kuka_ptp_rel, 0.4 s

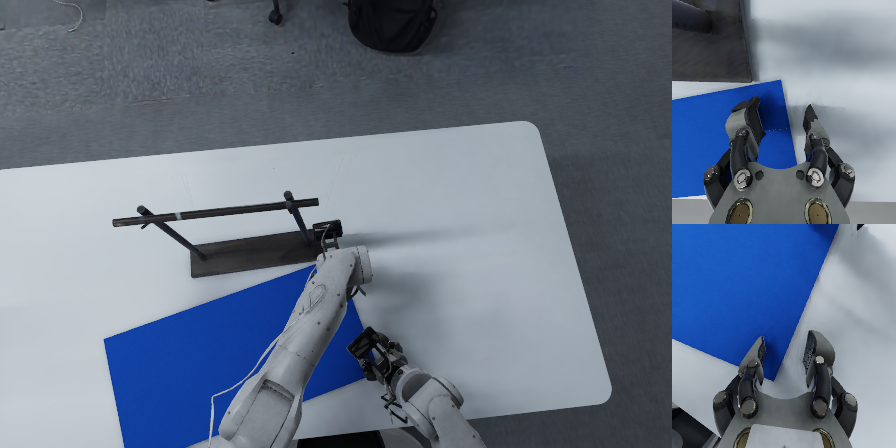R joints -106 -76 72 -120 -86 -13 51, 318 -85 18, 54 39 -74, 59 -81 0, 55. L joints 33 -112 -60 -32 72 38 -67, 512 -41 15, 21 1 -98, 8 -100 1, 55. Camera 248 1 1147, 33 -4 -94, -12 -99 0

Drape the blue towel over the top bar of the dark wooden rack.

R: PTP_REL {A1 0.00, A2 0.03, A3 -0.01, A4 0.00, A5 -0.05, A6 0.03, A7 -0.09}
R: GRIP(12.5)
L: PTP_REL {A1 -0.44, A2 -0.20, A3 0.15, A4 0.77, A5 0.17, A6 -0.32, A7 0.07}
L: GRIP(12.5)
